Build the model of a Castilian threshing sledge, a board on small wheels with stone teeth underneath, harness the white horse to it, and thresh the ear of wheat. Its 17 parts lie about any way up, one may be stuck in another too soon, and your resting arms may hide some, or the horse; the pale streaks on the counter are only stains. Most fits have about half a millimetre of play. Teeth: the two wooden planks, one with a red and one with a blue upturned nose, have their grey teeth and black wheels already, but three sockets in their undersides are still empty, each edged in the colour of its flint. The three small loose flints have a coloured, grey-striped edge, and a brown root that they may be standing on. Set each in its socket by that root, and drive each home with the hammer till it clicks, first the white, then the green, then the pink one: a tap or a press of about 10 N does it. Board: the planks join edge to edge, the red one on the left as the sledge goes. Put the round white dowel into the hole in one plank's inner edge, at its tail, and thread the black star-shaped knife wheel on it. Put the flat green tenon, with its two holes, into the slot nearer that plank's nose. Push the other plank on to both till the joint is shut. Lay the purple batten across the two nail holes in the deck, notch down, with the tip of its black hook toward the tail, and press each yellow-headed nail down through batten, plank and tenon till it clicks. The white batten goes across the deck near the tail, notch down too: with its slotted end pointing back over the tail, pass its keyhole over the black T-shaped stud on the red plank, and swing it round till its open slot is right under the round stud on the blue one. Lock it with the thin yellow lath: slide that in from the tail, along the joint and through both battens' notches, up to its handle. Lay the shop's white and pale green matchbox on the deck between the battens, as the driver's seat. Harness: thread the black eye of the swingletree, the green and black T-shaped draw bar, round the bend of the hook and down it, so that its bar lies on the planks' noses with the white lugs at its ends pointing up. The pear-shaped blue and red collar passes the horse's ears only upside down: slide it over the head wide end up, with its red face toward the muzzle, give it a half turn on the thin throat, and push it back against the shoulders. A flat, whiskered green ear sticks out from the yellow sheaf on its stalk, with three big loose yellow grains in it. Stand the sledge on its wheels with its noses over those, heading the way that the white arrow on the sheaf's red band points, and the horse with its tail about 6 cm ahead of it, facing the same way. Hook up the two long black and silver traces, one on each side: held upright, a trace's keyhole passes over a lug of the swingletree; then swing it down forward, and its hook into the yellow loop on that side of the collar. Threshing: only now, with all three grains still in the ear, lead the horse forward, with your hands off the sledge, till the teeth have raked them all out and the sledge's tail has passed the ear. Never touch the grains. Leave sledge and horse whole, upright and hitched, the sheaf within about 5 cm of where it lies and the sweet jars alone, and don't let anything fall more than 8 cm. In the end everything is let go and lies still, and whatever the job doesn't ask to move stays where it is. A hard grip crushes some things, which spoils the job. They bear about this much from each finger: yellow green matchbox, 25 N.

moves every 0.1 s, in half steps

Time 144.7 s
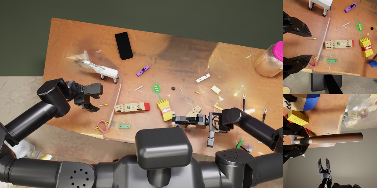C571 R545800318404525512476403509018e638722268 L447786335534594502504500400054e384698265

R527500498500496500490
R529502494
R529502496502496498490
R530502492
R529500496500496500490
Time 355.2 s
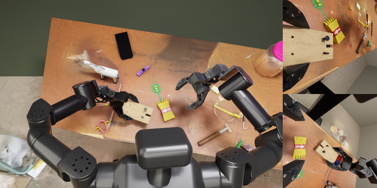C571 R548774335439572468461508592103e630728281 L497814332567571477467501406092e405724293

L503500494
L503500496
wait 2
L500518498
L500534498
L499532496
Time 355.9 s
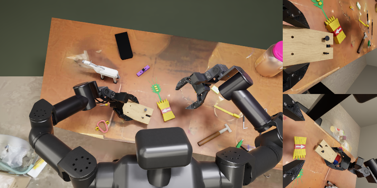C571 R548774335439572468461508592103e630728281 L497817332567570477466501406092e406725293

L501526496
L500524500
L500524498
L501522496
L500518498
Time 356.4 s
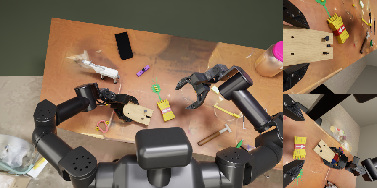C571 R548774335439572468461508592103e630728281 L497822331567570476466501406092e408728294

L498516498
L500514498
L500514498
L500512500
L498510500
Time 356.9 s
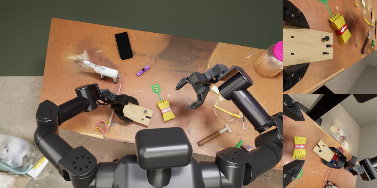C571 R548774335439572468461508592103e630728281 L497825331567570477466501406092e410729294

L498506498
hold
hold
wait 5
L500502500498500502514
L500502500498500502508
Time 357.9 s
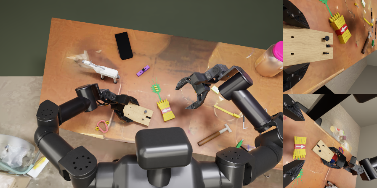C571 R548774335439572468461508592103e630728281 L498825331567570476466500406094e410729294

L498502500500500502506
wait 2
L497498504
L497498504
L489478506
L478460509
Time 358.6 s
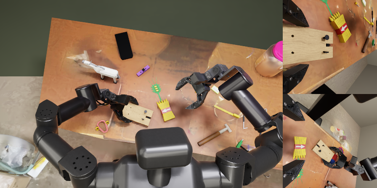C571 R548774335439572468461508592103e630728281 L496823331566571476466499406099e409728294

L484446512
L495440509
L501460506
L499484506
hold
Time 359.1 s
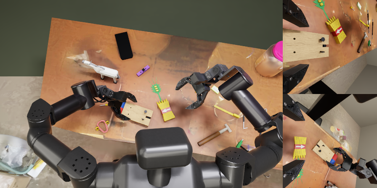C571 R548774335439572468461508592103e629728281 L495815332566571476466500406099e405723293

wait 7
R497504504e500500502
R494516515507502497500e495502505
R489530535515502492500e490504513
R482544548522500489500e482506522
R476554563528500486500e477506529
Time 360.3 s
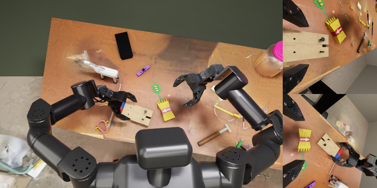C571 R546781341442578476462500593103e628729283 L495815332566571476466500406099e405723293

R472562575535498485500e472506536
R469564584539494482500e467504541
R465562592546490479500e462500547
R457554596552482478500e460496550
R452546598554476476500e456492552
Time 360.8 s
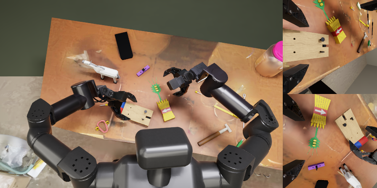C571 R538798365457590508454471584103e619730293 L495815332566571476466500406099e405723293

R446534599558470477500e453488553
R441522594561464475500e451482553
R436514585561458475500e452476551
R430504574561450475500e450472551
R434500563557444472500e450468547
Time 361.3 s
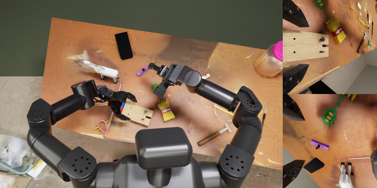C571 R523803389466582546423448537103e607726306 L495815332566571476466500406099e405723293

R436498549553440470500e451464545
R442498535549440469500e453462541
R452502525543440468500e456460536
R465506517537442467500e459460532
R480508513532448466500e463462527
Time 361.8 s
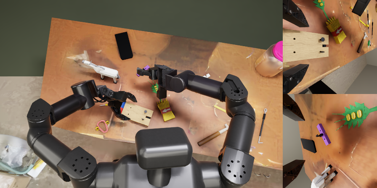C571 R507804397456569557411473464103e595717316 L495815332566571476466500406099e405723293

R490510511525454468500e466466521
R500510510521460471500e471470518
R507508509516468476500e478474513
R511506508511476481500e484480510
R509502507506486489500e491486507
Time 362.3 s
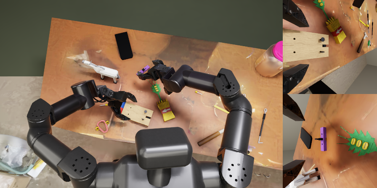C571 R507807399454570554423498437103e589711319 L495815332566571476466500406099e405723293

R505500505503496496500e495494503
hold
hold
R500496502
R498496502
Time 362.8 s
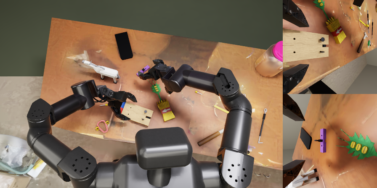C571 R508807399454571554424500435103e589710320 L495815332566571476466500406099e405723293

hold
hold
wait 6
R500512502500500500460
R497522504500500500460
R500530502498500498460
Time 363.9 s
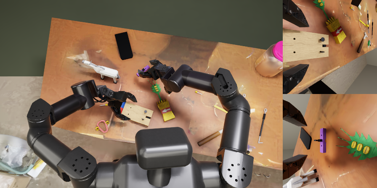C571 R507809400454570554424500435073e587711320 L495815332566571476466500406099e405723293

R500528502498500498460
R500520502500500500470
R500520500500500500480
R502520500500500500491
R500520500
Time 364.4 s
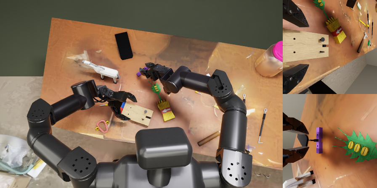C571 R506813401454570554424500435037e584714320 L495815332566571476466500406099e405723293

R500520500
R500518500
R500516500
R502514502
R500512500
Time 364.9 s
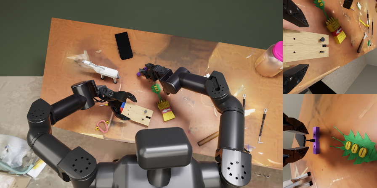C571 R506816401454570554424499435036e582717319 L495815332566571476466500406099e405723293

R502510500e501516494
R500510500e501518494
R502510500
R504510503
R502510502
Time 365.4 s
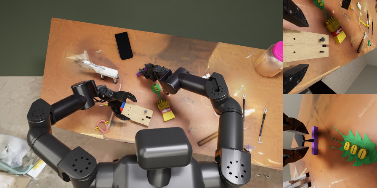C571 R506818402454570554424500435036e582719318 L495815332566571476466500406099e405723293

R500510500
R500508500
R500508500
R500510500
R500512500
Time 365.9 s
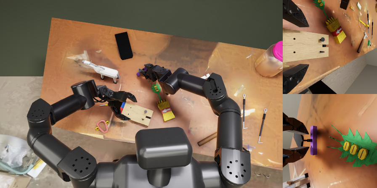C571 R505820402454570554424500435036e580720318 L495815332566571476466500406099e405723293

R500510502
R500510502
R502508500e499516494
R502506498500500498464e503514494
R504506499498502500464
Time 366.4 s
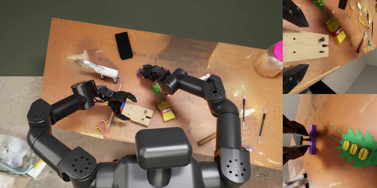C571 R504821402454570554424500435017e579722317 L495815332566571476466500406099e405723293

R506504499498500500475
R506504499500500500493
R506504499500500500493
R506504499500502500493
R506504501
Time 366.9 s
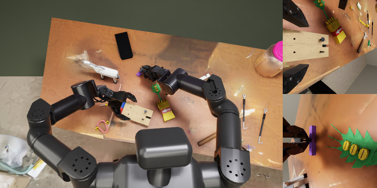C571 R504821402454570554424500435008e580723317 L495815332566571476466500406099e405723293

R504504499
R504504499
R504504499
R504504499
R504504499
R504504499
R504504499
R504504501
R504504501
R502472498
R502440498
R497412508
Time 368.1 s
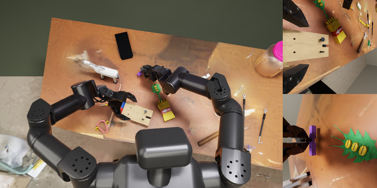C571 R505817401455571554424500436009e583720318 L495815332566571476466500406099e405723293

R494406511
R495442507
R497476506
hold
hold
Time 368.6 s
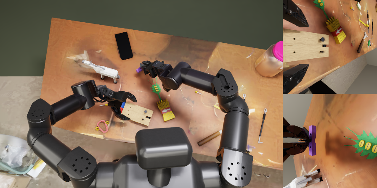C571 R504805402454570554424500435009e587713319 L495815332566571476466500406099e404722292

R502498502
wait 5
L462486500e483482491
L384454494500502502500e448442468
L325428491e426414442
L353434495504494503500e440428442
L431466501504494501500e471466467
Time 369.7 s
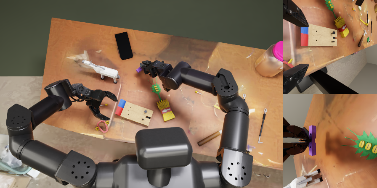C571 R504805402454570554424500435009e587713319 L468803330566571476467500406099e393711284

L486488500
hold
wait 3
R496500489500498500492
R494500477500494500493
R490502470500492500493
